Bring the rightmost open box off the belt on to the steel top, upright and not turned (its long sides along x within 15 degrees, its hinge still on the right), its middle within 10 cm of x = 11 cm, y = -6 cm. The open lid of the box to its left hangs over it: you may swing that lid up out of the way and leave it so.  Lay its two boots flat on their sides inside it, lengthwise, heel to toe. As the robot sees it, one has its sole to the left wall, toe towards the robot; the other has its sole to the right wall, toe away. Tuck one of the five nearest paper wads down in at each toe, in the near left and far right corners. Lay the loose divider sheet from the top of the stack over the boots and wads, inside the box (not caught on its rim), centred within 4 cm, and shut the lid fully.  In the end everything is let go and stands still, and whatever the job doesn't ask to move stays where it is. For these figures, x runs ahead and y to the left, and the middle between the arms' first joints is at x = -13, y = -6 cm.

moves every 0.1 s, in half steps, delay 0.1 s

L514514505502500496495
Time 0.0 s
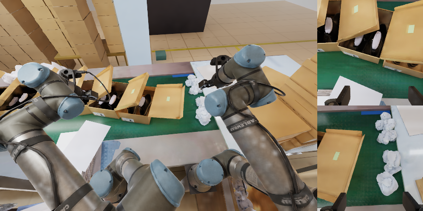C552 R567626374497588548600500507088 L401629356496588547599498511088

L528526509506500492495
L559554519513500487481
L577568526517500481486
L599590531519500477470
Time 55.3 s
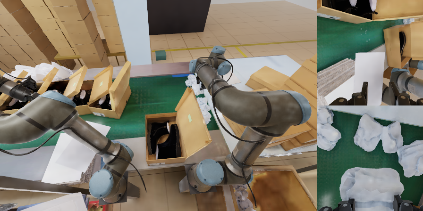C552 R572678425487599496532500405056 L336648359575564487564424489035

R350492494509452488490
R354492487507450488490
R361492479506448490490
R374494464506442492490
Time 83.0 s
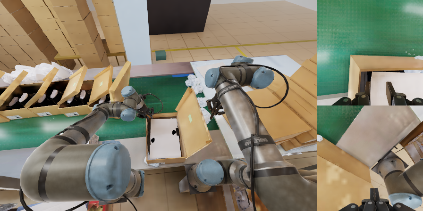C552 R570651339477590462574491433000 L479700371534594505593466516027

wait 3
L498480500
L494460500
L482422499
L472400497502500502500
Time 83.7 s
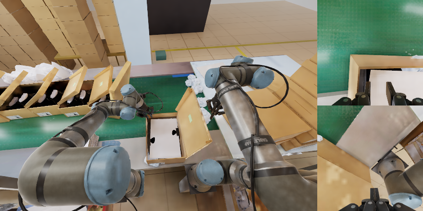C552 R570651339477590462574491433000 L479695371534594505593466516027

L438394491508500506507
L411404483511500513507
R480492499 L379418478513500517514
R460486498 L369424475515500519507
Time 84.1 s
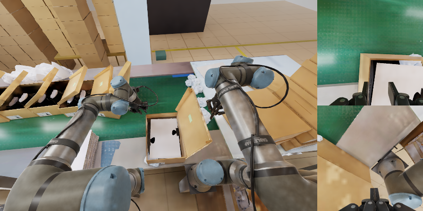C552 R570651339477590462574491433000 L467678369529595509594470514034

R424474494 L363430475515500521514
R404468493 L363430473517500521508
R386468490 L365430473515500521514
R384472492 L363430473515500519507
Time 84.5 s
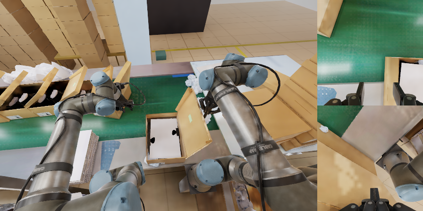C552 R556647338477590462574491433000 L442665364517597519597481512048

R382480490 L363430475515500521514
R382484490 L363430473515500521508
R382496490 L373432476515500519513
R382506490 L383438478513500517506
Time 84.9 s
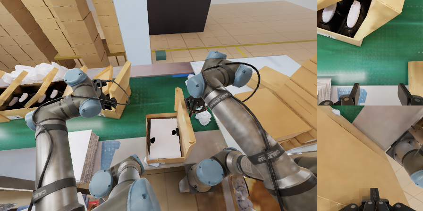C552 R535644336477590462574491433000 L418652360504596528599493510062

R384522490 L415454484509502512508
R386532490 L437466487507502510500
R392546491 L470484492
R394554489 L486492497
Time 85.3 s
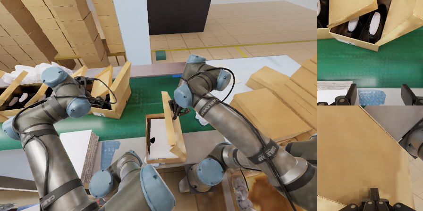C552 R515648335477590463574491433000 L402644357497594533600500509070

R402564489
R406570491
R416582492
R422588492
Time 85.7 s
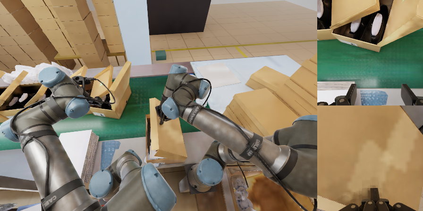C552 R497660334477590463574491433000 L402643356497594534600500509071

R432596493
R440600495
R454596496
R464588496
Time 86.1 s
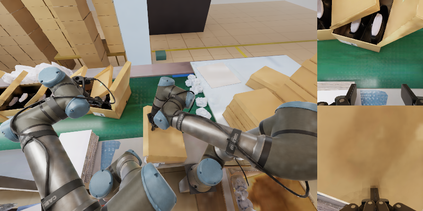C552 R485677333477590463574491433000 L402643357497594534600500509071

R478568497
R484556497
R490544497
R492540498
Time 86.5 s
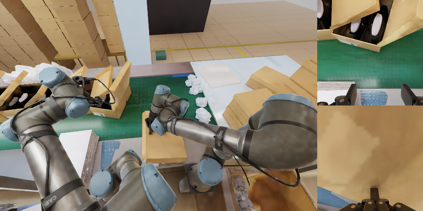C552 R481689332477590463574491433000 L402643357497594534600500509071

R494538498
R494538498
R496524498
R498510498
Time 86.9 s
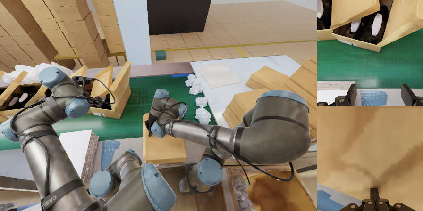C552 R480696332477590463574491433000 L402643357497594534600500509071

hold
hold
R498480498
R498460498
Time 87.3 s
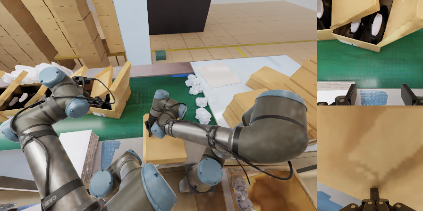C552 R480697332477590462574491433000 L402643357497594534600500509071

R506420502502498500500
R512398507504496498500
R547394526516484497514
R576406542526474495513
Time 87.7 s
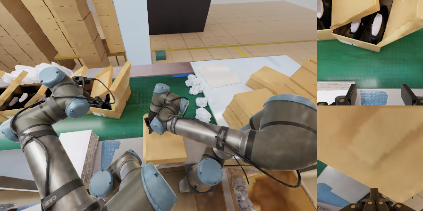C552 R482683333479591463575491435000 L402643357497594534600500509071

R609422558536462494527
R617426564540460492515
R625434568542458492528
R625432568542458492516
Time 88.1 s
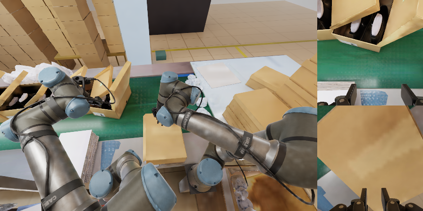C552 R501669343489597480588500452027 L402643357497594534600500509071

R625432566542456492528
R625432568543456490516
R625432568542458492528
R625432568542458492515
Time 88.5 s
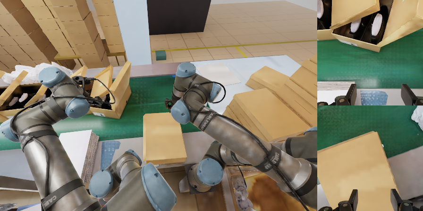C552 R524657355497600505598504479056 L402643357497594534600500509071

R615434562540462492525
R607442557536464492513
R580458542526474493517
R560468533520480497505
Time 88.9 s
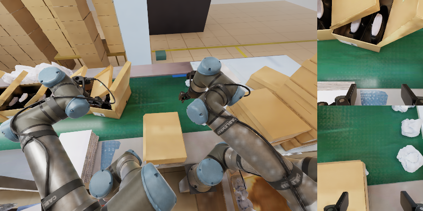C552 R544646366498596528600502503083 L402643357497594534600500509071

R527484515510490499505
R514492507504496500500
hold
hold
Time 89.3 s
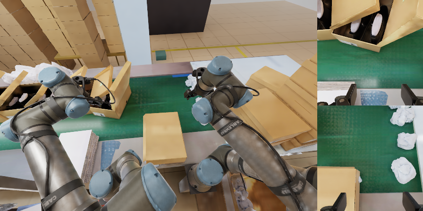C552 R550643369496594534600500510088 L402643357497594534600500509071

hold
hold
hold
hold
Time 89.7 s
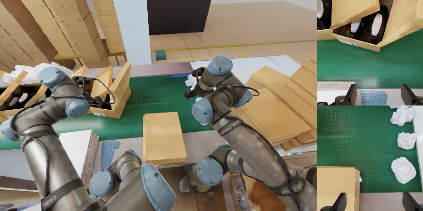C552 R550643369496594534600500510088 L402643357497594534600500509071

hold
hold
hold
hold
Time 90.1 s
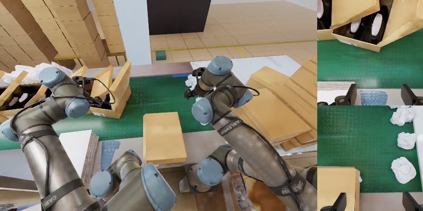C552 R550643369496594534600500509088 L402643357497594534600500509071

hold
hold
hold
hold
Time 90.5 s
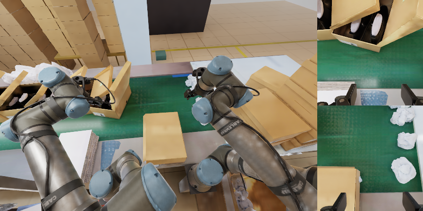C552 R550643369496594534600500509088 L402643357497594534600500509071

done
